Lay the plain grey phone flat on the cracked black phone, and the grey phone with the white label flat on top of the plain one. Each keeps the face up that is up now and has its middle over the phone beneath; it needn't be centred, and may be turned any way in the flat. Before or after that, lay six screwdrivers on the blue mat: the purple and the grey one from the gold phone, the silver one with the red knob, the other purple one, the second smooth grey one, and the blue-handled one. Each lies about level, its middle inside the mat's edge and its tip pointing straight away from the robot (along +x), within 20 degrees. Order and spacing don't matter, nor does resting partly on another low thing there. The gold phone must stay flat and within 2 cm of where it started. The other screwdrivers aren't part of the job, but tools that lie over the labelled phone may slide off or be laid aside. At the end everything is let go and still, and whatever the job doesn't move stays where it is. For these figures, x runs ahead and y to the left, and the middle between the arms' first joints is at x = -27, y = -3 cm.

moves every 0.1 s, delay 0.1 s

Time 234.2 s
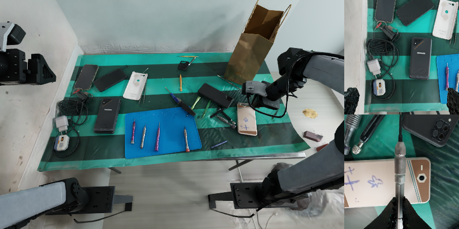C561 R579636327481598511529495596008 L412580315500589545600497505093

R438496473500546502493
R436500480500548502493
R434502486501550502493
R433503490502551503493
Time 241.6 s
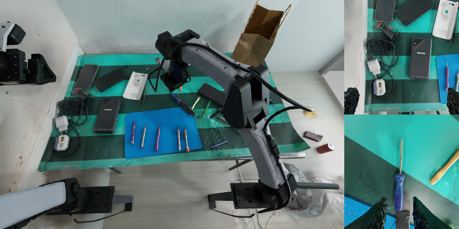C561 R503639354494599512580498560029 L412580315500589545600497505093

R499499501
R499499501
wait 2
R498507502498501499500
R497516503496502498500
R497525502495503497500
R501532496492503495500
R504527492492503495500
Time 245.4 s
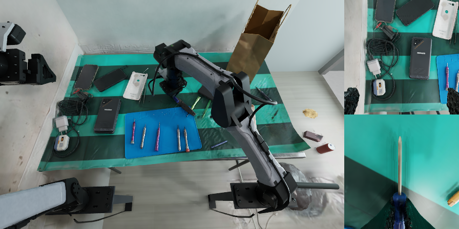C561 R502652354499600502581499558011 L412580315500589545600497505093

R495456506509499506490
R495458506508500506490
R495464507507500505490
R496472506506500505490
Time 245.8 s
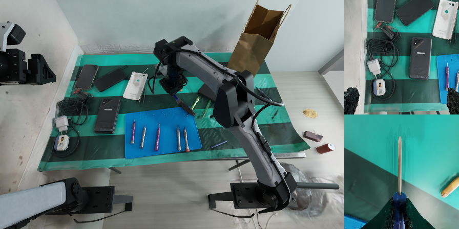C561 R502648354497600505581499558011 L412580315500589545600497505093

R496474506506500504490
R496475505505499504490
R496475505505499504490
R496475505505500504490
R496477504505500504490
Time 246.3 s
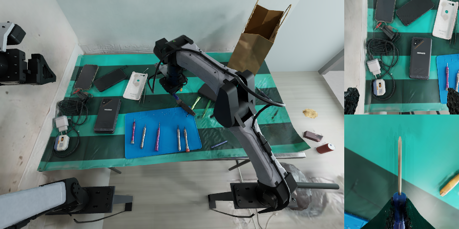C561 R502645355496600507581499558011 L412580315500589545600497505093

R497483503504500503490
R498493502
R500504500
R500511500
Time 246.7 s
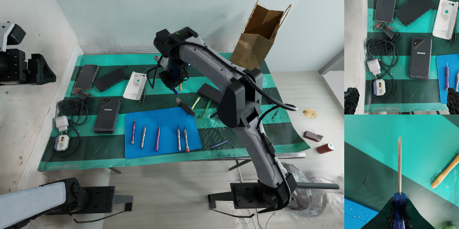C561 R501639355493599511581499558011 L412580315500589545600497505093

R500511500
R500511499
R501510499
R501510499
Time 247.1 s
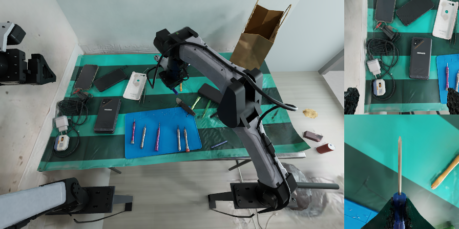C561 R501638356492599512581499558011 L412580315500589545600497505093

R502510498
R502510498
R502509498
R501507499
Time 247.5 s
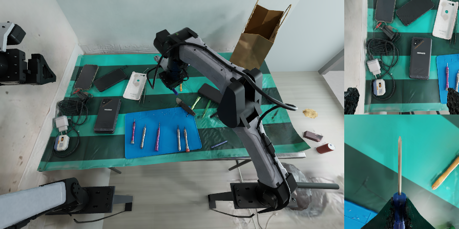C561 R501639356493599511581499558011 L412580315500589545600497505093

R500506499
R500506499
R500504500
hold
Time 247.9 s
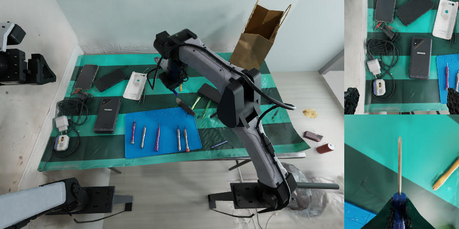C561 R501641355494599510581499558011 L412580315500589545600497505093

hold
R500497500
R500496500
R500496500
R500496500
R500496500
R500496500
R500496500
R499494492500503501490
R498491484501506501490
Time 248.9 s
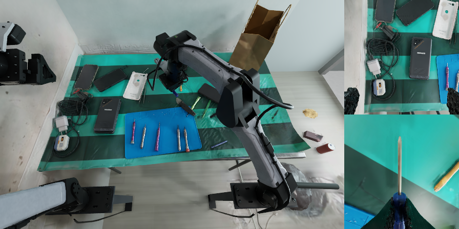C561 R501643355494599509582499557011 L412580315500589545600497505093

R496485467501513503490
R489471456505518506490
R481464444508523509490
R476466439510528510490
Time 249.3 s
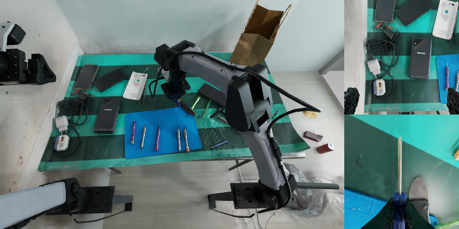C561 R503643339498600504589500545011 L412580315500589545600497505093

R479480438510531510490
R483493440508533509490
R488505452507531506490
R490509464506527504490
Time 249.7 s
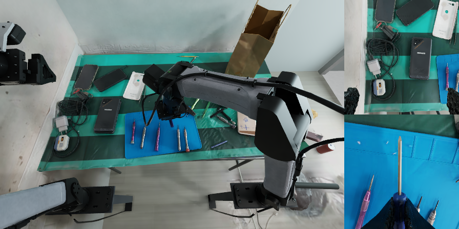C561 R499642314496600508598502522011 L412580315500589545600497505093

R494511483505520502490
R499512495503514500490
R501509503503509499490
R502511504502505497490
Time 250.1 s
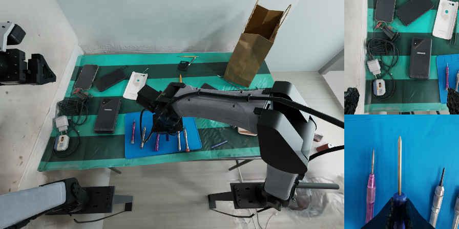C561 R497646308497599509600503507011 L412580315500589545600497505093

R505514503501503495490
R507516502500502494490
R507515502500501494490
R506512502501501495490
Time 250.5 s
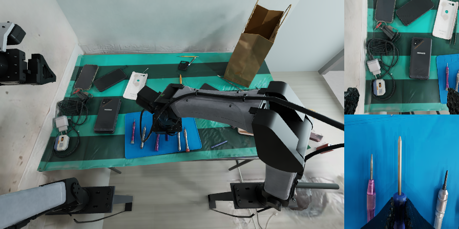C561 R497649308498600509600501504011 L412580315500589545600497505093

R505509502501501496490
R505508502501501496490
R505508502501500496490
R505508502501500496490
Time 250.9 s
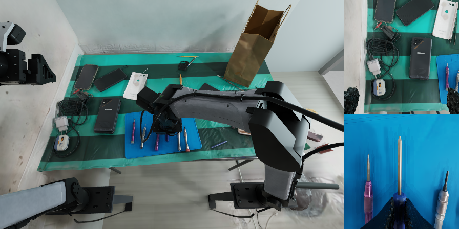C561 R497649308499600509600501504011 L412580315500589545600497505093

R505507502501500496515
R505507503501500496515
R504506502501500497513
R503503502
hold
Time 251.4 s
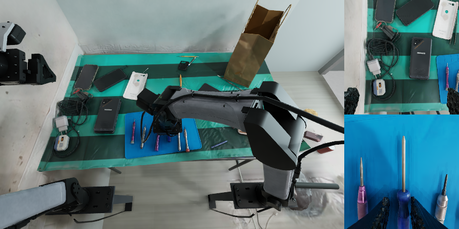C561 R498651309501600509600498504025 L412580315500589545600497505093

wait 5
R499491500501500502500
R497482501503500504500
R496462503506500509500
R495443505509500513500
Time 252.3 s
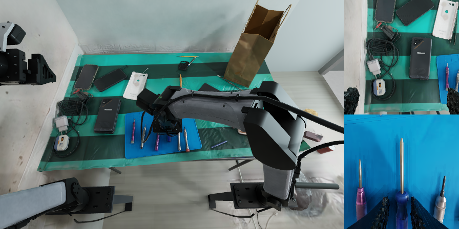C561 R498651309502599510600498504025 L412580315500589545600497505093

R510426508512500514500
R525419510513499513500
R548428509512499507500
R566440511510499501500
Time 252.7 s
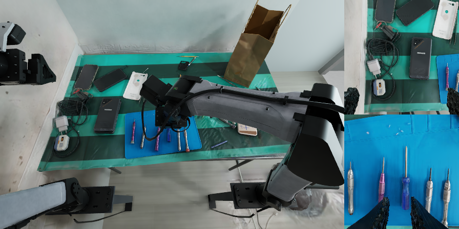C561 R502629311487597522599513504025 L412580315500589545600497505093

R576450510508499497540
R578455507507498495540
R578456504506496494540
R578456502506495494530
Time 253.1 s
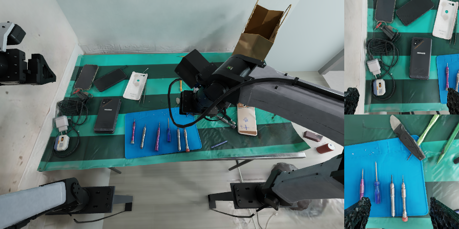C561 R525614317489595530599511501074 L412580315500589545600497505093

R578456501506495493519
R577457500506494493505
R574457500506494494500
R571453501507493495500
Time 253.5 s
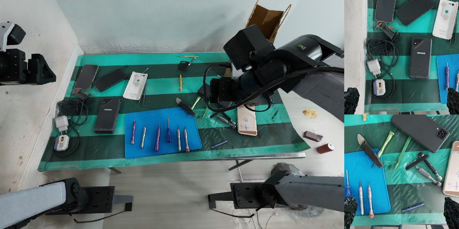C561 R551604320497594535600504499093 L412580315500589545600497505093

R567448501508492497500
R563446500508490498500
R556450498508489499500
R550453498508488499500
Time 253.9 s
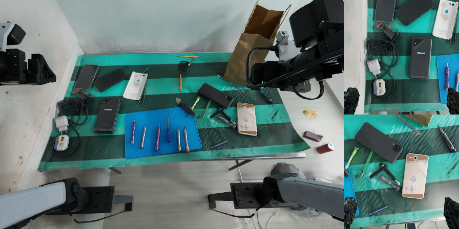C561 R577590324504591541600498495093 L412580315500589545600497505093

R534463497507487500500
R522470498505487500500
R508480500504488501500
R503484501503490502500
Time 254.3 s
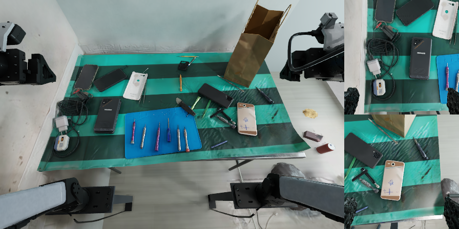C561 R591582324506590544600495498093 L412580315500589545600497505093

R497486500504492503500
R494486500505493503500
R492487500505494503500
R492487500505495503500
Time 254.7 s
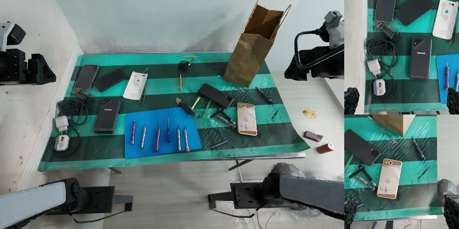C561 R592582324504590543600494502093 L412580315500589545600497505093

R493487501505496504500
R493487501506496504500
R494489501505497503500
R495493500503498502500
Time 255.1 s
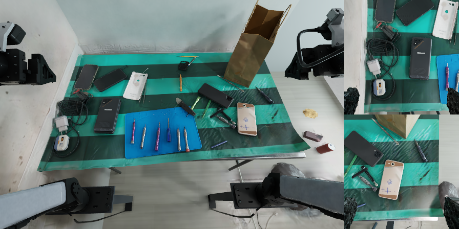C561 R591580324501589545600497504093 L412580315500589545600497505093

R497493500503498501500
R498495499
R499497498
R501498498
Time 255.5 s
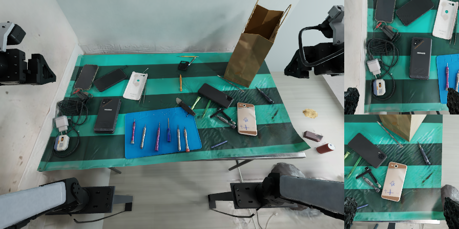C561 R589579325499589546600498506093 L412580315500589545600497505093

R501498498
hold
hold
hold
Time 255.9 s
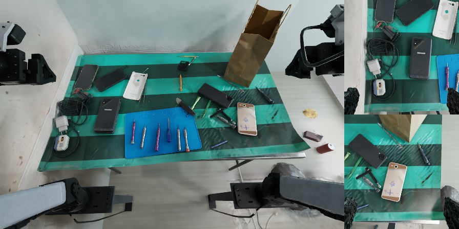C561 R590578324499588547600498506093 L412580315500589545600497505093

hold
hold
hold
hold
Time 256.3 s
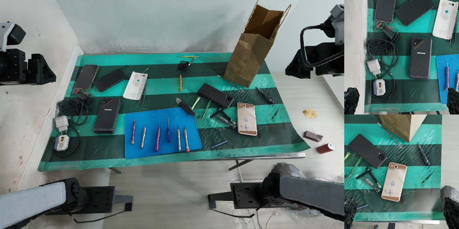C561 R590578324499588547600498506093 L412580315500589545600497505093

hold
hold
hold
hold
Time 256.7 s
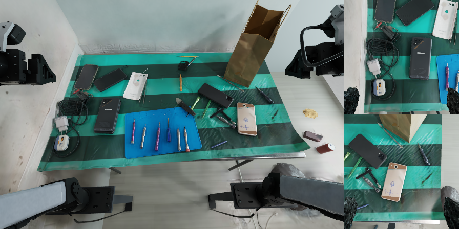C561 R590578324499588547600498506093 L412580315500589545600497505093

hold
hold
hold
